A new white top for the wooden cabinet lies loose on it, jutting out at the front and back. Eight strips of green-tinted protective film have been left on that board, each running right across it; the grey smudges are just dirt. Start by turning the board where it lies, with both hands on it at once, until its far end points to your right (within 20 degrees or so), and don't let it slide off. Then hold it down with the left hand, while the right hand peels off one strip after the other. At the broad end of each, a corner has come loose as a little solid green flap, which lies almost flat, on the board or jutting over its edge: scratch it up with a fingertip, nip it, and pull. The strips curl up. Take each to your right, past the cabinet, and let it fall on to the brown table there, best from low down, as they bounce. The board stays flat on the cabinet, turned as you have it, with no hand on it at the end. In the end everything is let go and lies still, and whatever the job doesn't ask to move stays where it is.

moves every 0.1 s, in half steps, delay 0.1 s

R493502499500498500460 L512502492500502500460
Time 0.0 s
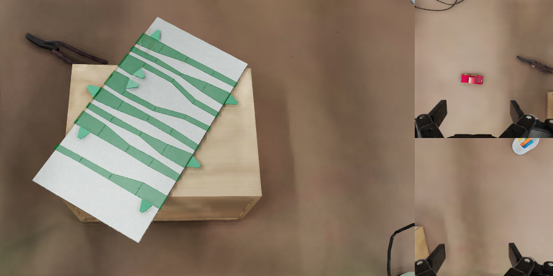C567 R630616396498600493600502496088e632566285 L366621391500600505600500500088e368562269

R485504496500496500460 L524504485502502499460
R464510490500490500460 L562510462504506498460
R444514484503484501460 L594516441506508499460
R417520477503476501460 L638520412510512498460
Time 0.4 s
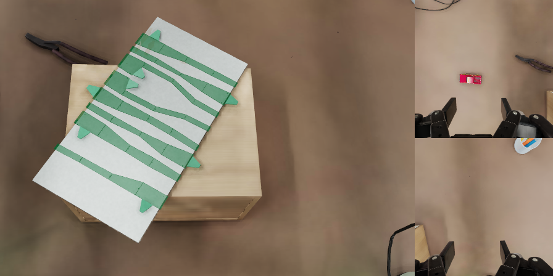C567 R626618395498600492600502499058e631566284 L371623390500600505600500497056e369561265

R397522469504470500460 L663522386514512496460
R379526459505464502460 L676526367515514495460
R368530453507458501462 L676530356515514495464
R364534449507456501471 L668532349515514495473
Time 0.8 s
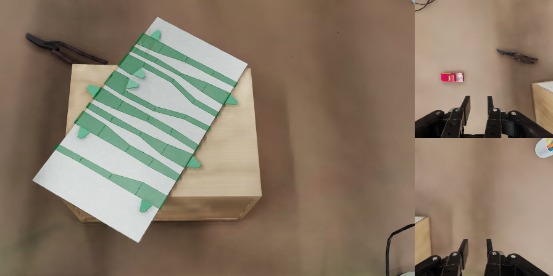C567 R608622392498600492599503515021e628565281 L398625376501600509599500488017e371560252

R363534447507456501480 L662534350515512495483
R365536448507456501489 L654534349515512495493
R367536452507456501500 L650534348517512494500
R368536453507456501500 L645534347517512494500
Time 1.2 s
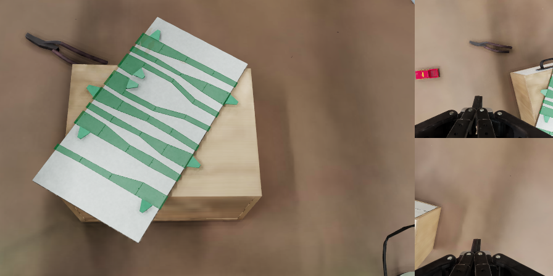C567 R585628384499600493593504537000e625564277 L424630355504599515598500478000e371561236

R369536455507456501500 L641534344517512494500
R368534458507456501500 L638532341515512495500
R369534460507456501500 L633532341515512493500
R367536465507456501500 L631530340515512493500
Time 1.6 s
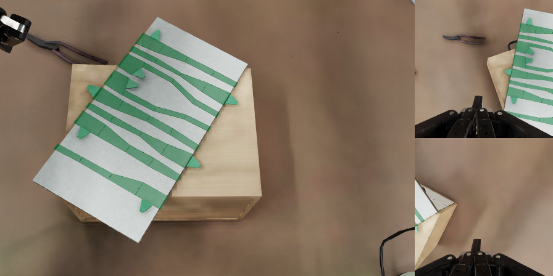C567 R563633377498600495583504556000e621564276 L448635332506598521595500470000e369563223

R367538469506456499500 L626530340516512492500
R365540475506456499500 L623528337516512492500
R361540476506456499500 L619528334515512493500
R366536483507458501500 L615528334515512493500
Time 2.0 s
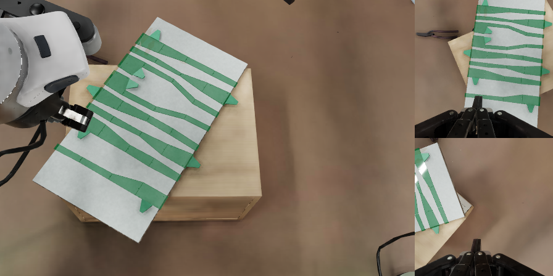C567 R542639369499600496569504573000e616566278 L469639307510596527592501461000e367566216

R371530487507460501500 L613526335515512493500
R389522494505464502500 L602524353512512492500
R405516500504470500500 L593518368510510493500
R431510508504478500500 L571510405506506493500
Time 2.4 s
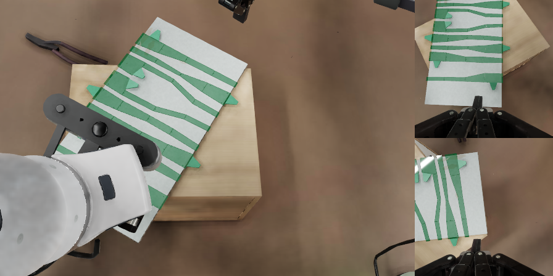C567 R525644364499600497554503584000e611568282 L484644283514594533589503454000e366568211

R450504512503484501500 L555504433502504495500
R470500516503490501500 L537500465
R483496517503494501500 L524498485
R490494516 L518498496
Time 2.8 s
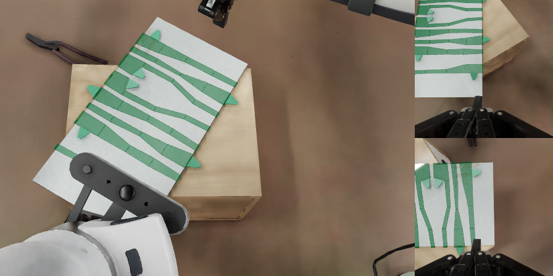C567 R520646363499600497550503587000e608570285 L490645275515593534587503452000e367569210

R492492515 L514498498
R493492512 L514498498
R493492512 L513496499
R493496510 L511498499
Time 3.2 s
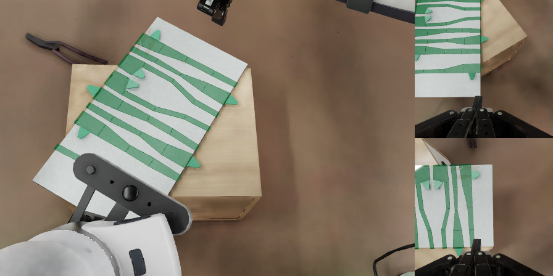C567 R519645364499600498549502587001e608571285 L490645275516593533588502452000e367568211

R496498506 L508498498
L504500498
hold
hold
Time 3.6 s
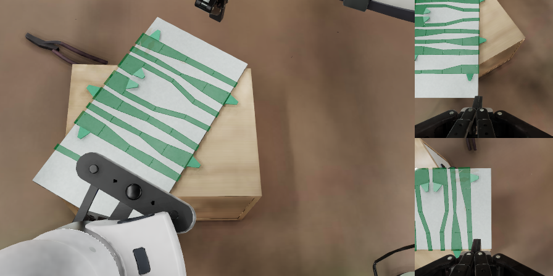C567 R518645366499600499549502587000e608571286 L491644274516593533588501452000e368568211

R503498496
R503498496
R503498496
R505500496
R503500496
hold
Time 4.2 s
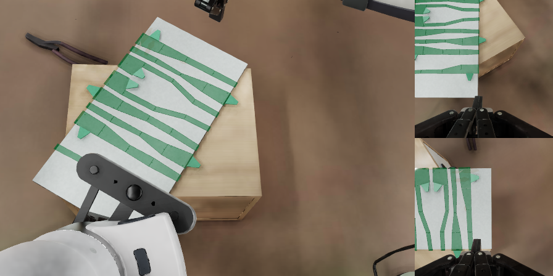C567 R518645365499600499549502587000e607571286 L491644274516593533588501452000e368568211

hold
R494504505503500501500 L501508502
R484508512504500505500 L502516504
R454522530507500510500 L503538507
R427538547512500516500 L504560509
R391556573516502526500 L509590514
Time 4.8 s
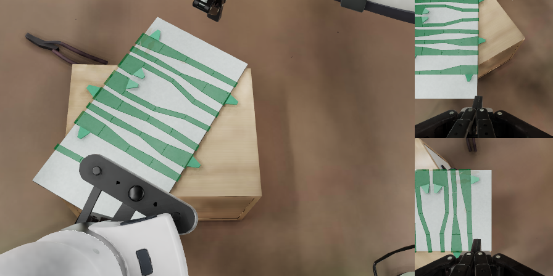C567 R515646367497600501548501588001e606573288 L492647275517593533588501452000e370568212

R367570589521502530500 L510612517
R353580597520504533500 L510618517
R350584601521506535500 L508616516
R376588584514506526500 L505596511
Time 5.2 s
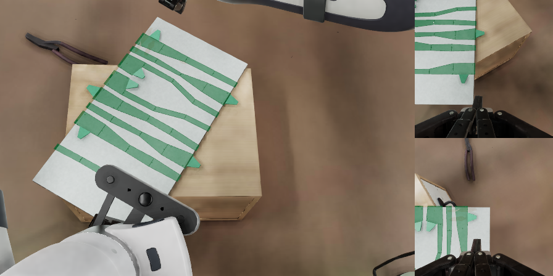C567 R497657379482598511547499588001e601579295 L494663277517593533588501453000e375567215

R406592568511506519500 L503578505
R442580547508506512500 L501562502
R464566532506506508500 L498554501
R480554523505506506500 L498550501
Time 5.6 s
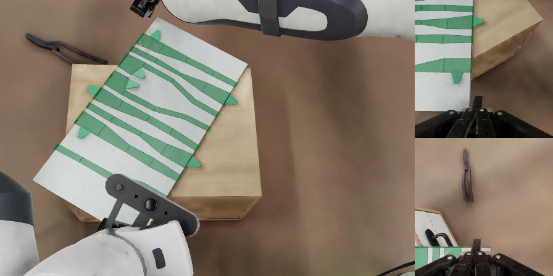C567 R487671385477596513547499588001e595588302 L495673278517593532588500453000e380565219

R487546519504506505500 L496550502
R490540516504504505500 L496544502
R493538514504504505500 L496540502
R494526511504504505500 L496526502
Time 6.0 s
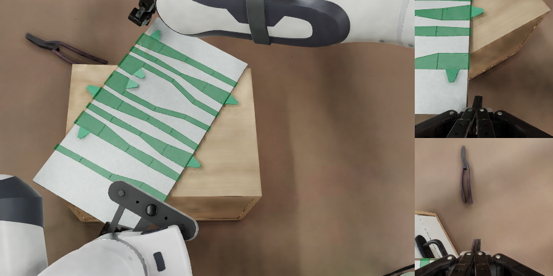C567 R486678386476596513547500588001e594591304 L495679278517593533588501453000e383565221

R496516511506506504500 L496518502
R498508510506504504500 L498510501
R497502508505506502500 L498508501
R499502507504506503500 L496506500
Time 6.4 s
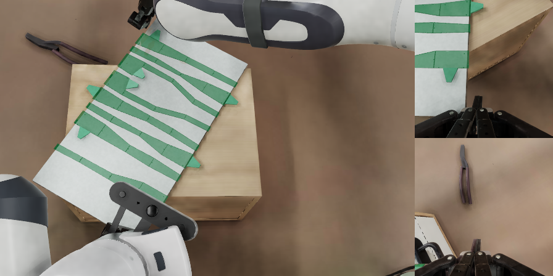C567 R485679386476596513547500588001e593592304 L495680278517593532588500453000e384565222

R499502507504506503500 L496506500
R501502506504504503500 L496506500
L497504499
L499504498
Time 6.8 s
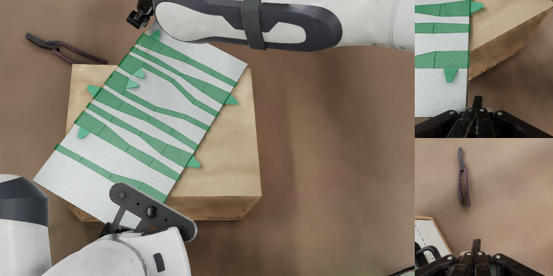C567 R485680387475596515549499587001e593592304 L494681278516593533588501453000e384565223

R504498498
R503496496
R503494496
R503496496
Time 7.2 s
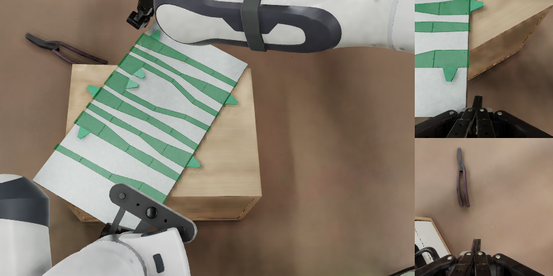C567 R485680387475595516549499587001e593592304 L494681278516593533588501452000e384565223

R504496498
hold
hold
hold
